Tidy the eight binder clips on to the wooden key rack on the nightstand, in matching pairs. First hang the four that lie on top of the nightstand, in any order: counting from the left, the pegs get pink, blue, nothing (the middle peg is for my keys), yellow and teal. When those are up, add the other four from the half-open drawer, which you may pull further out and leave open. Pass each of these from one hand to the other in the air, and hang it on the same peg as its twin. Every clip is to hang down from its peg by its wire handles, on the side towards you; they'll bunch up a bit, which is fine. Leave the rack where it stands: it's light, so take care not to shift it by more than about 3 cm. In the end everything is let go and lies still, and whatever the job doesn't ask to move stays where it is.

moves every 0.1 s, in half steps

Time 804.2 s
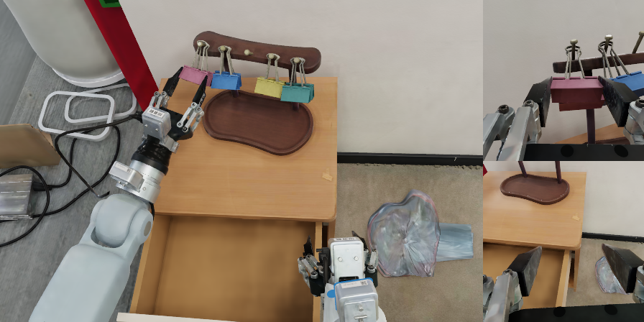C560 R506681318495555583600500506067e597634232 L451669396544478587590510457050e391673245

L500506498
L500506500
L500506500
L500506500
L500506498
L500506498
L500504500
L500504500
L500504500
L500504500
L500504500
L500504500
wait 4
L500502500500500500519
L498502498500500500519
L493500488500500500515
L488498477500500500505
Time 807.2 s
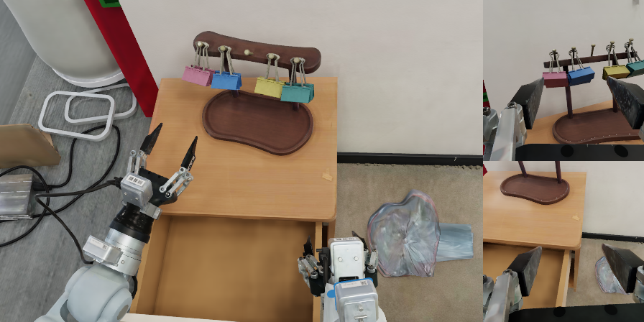C560 R506681317495555583600500506067e597634232 L446668364544479587590510457067e366674221

L500494498
L498494500
L498492500
L498492500
L498492500
L498492500
L500494500
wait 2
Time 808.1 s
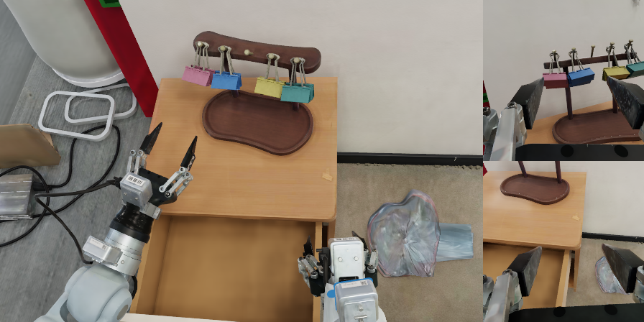C560 R506681317495555583600500506067e597634232 L446667364544479587590510457067e366674221

hold
hold
hold
hold
hold
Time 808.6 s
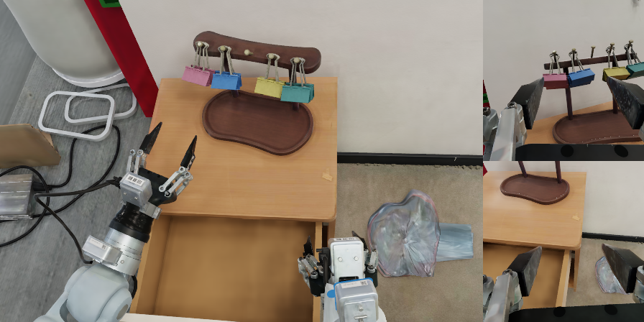C560 R506681317495555583600500506067e597634232 L446667364544479587590510457067e366674221

hold
hold
hold
hold
hold
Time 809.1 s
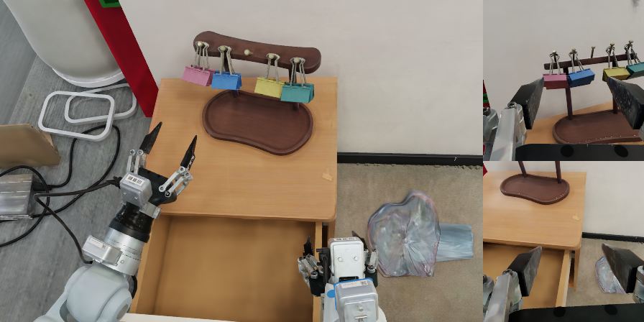C560 R506681317495555583600500506067e597634232 L446667364544479587590510457067e366674221

done
